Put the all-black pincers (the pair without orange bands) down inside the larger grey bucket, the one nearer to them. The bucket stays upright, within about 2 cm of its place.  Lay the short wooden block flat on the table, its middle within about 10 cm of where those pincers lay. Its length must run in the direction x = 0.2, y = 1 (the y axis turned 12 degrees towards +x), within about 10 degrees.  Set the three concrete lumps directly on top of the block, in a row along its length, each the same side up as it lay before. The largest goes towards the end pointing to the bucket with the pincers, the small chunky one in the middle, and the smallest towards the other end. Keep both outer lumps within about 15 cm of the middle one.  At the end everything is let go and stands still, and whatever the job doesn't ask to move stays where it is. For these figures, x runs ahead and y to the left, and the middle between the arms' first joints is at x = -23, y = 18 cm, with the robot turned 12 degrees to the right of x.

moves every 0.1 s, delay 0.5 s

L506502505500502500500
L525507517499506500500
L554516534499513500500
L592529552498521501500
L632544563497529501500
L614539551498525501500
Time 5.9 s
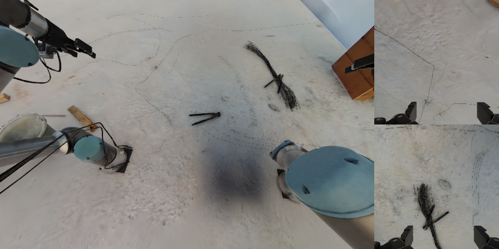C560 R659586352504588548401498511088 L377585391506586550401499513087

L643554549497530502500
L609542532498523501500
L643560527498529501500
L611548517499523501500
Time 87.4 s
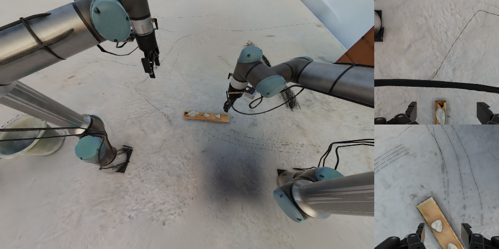C560 R554648359500600500437500422057 L457601378500600500513500599087

done
